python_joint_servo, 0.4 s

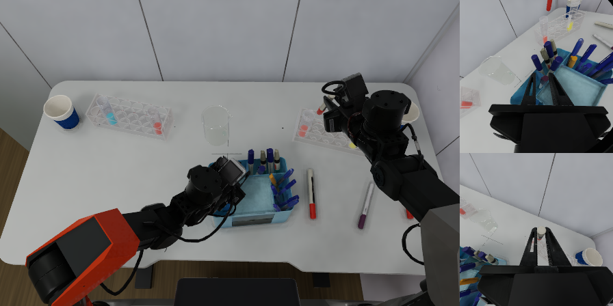R joints 11 101 -67 -10 5 -11, 448 -219 247, 89 30 -36, 37 -91 16, 13. L joints -50 110 -52 -35 9 7, 325 -21 131, 72 -59 -36, -68 -71 -19, 24. Camera 5 -5 853, 45 1 -89, 1 -100 -1
right.servo_j([0.196, 1.758, -1.170, -0.183, 0.096, -0.197])
right.gripper.move(0.013)
left.servo_j([-0.881, 1.925, -0.914, -0.610, 0.162, 0.114])
left.gripper.move(0.024)

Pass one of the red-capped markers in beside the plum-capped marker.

right.servo_j([0.189, 1.668, -1.129, -0.258, 0.219, -0.286])
right.gripper.move(0.000)
left.servo_j([-0.845, 1.842, -0.969, -0.448, 0.069, -0.009])
left.gripper.move(0.023)
